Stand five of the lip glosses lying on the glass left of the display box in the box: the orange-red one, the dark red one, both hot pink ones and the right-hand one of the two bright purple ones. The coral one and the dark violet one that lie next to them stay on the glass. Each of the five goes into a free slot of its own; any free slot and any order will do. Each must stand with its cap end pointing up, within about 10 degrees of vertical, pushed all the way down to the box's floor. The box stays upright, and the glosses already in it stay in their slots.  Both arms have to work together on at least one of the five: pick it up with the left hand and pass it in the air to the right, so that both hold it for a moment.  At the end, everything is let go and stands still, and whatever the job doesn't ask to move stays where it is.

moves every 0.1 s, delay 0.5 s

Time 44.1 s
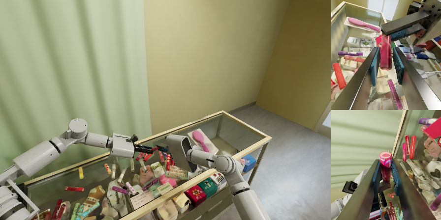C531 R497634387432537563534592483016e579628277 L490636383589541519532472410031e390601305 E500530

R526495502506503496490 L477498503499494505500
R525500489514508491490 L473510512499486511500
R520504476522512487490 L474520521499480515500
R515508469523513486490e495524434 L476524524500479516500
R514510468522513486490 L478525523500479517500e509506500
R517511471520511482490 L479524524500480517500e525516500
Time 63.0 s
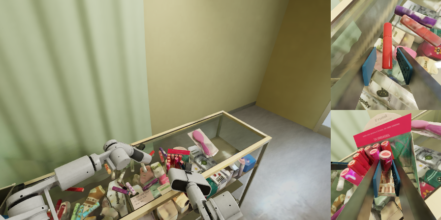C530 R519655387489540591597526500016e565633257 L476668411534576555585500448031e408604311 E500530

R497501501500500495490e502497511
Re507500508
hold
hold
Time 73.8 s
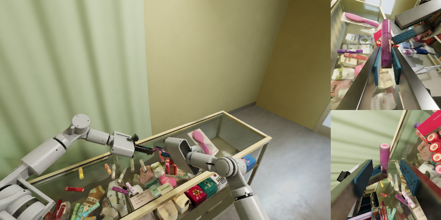C530 R493631390436540565542590486045e573627281 L485634389587546514529473408014e394599313 E500530

R498500504500500500480
R497500508500500500480
R498499505500500500474
R500499501500500500483
R500500500500500500492e504500502
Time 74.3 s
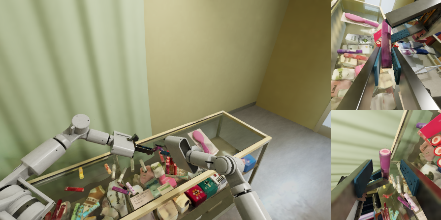C530 R494631391436540566542590486045e574626283 L485634389588546514529473408014e394599313 E500530

R500500500500500500492
R500499500500500500492
hold
hold
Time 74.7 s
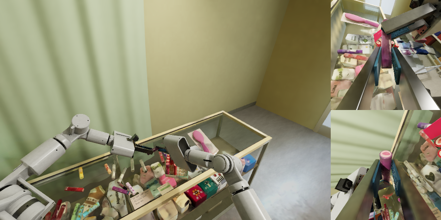C530 R493632393436540565542590486016e574625284 L485634389588546514529473408014e394599313 E500530

hold
hold
L501499500500500500518
L500500500500500500518
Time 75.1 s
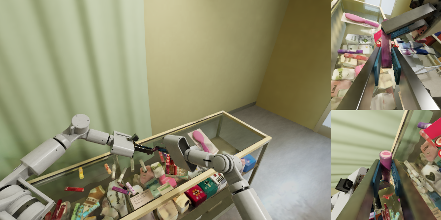C530 R493631393436540565542590486016e575625285 L485634389588546514529473408014e394599313 E500530

L500500500500500500513
hold
hold
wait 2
R514497502502501499490 L496498499
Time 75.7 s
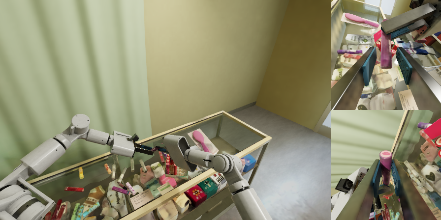C530 R493631393436540565542590486016e576625285 L485634389588546514529473408032e393600313 E500530

R528493504504502498490 L492496499
R540499490513508494490 L488494499
R548505474521512490490 L486492498
R547513465522513488490 L485492497500500500538
R546513465522513488490 L485493497500500500538
R546517468518510484490 L485493498500500500527
R546518473515509480490 L485492498500500500513
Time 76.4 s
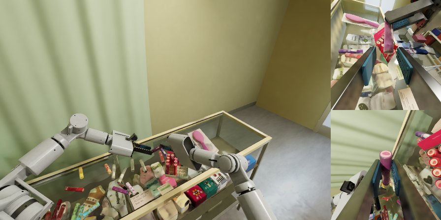C530 R503628393442535573545589493016e580629277 L482633389588546514529473408032e391600313 E500530

R527527493507505480490 L486493498
R509540509498501480490 L487494498
R501529511498500487490 L491495498
R497520507499500494490 L494496499
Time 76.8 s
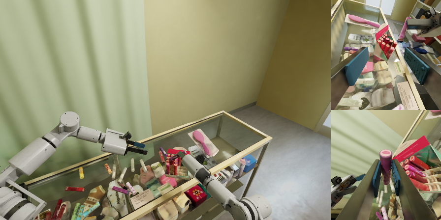C530 R524633378462518591562577511016e586640252 L476629387588546514529473408069e386600312 E500530

R498510504 L497498500
hold
hold
hold
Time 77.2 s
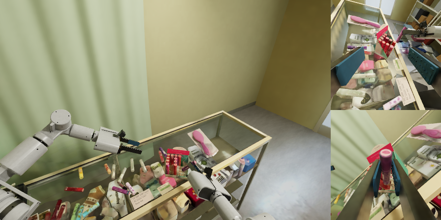C530 R531646379471522593581557512016e587641244 L471627387588546514529473408070e383600311 E500530

hold
R498506502499499499490
R495512503498497498490
R495511502498498494490
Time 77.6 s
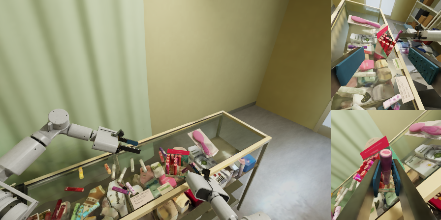C530 R531649380471523593582556511016e587641246 L470626387588546514529473408070e382600311 E500530

R496508501499500491490
R495505501498500490490
R495504501498500488490
R496502501498500487490
R496500501498500487490
R496500501498501486490
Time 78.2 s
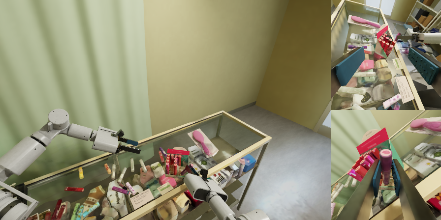C530 R529653381472528592586549512016e586641248 L470626386588546514529473408070e382600311 E500530

R495501500498501485490
R492502501497500485490
R491503501497500485490e485492513
R492503501498500487490e493494514
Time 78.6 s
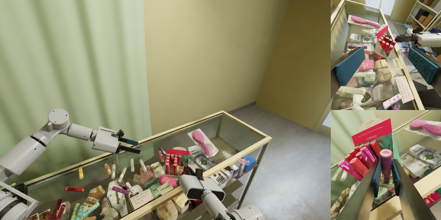C530 R527655381478536591594531511016e578639249 L470626386588546514529473408070e382600311 E500530

R494503502499500490490
R497501501500500495490
Re503500503
Re504501503
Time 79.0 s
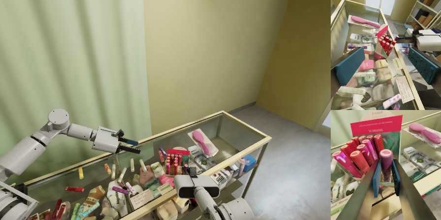C530 R524656381487544589599509510016e570636252 L470626386588546514529473408070e382600311 E500530

hold
hold
hold
R500501500500500500514
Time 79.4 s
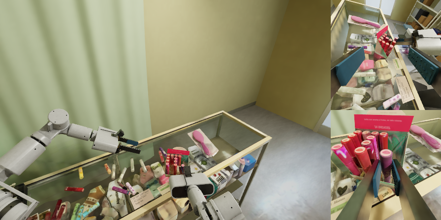C530 R522656382491545589599500510016e567634255 L470626386588546514529473408070e382600311 E500530

R500500500500500500513
R500500500500500500509
hold
hold
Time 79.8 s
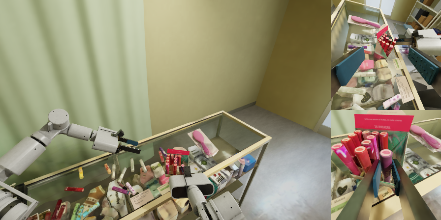C530 R522656382491545589599500510016e568635255 L470626386588546514529473408070e382600311 E500530

hold
hold
hold
R501493492
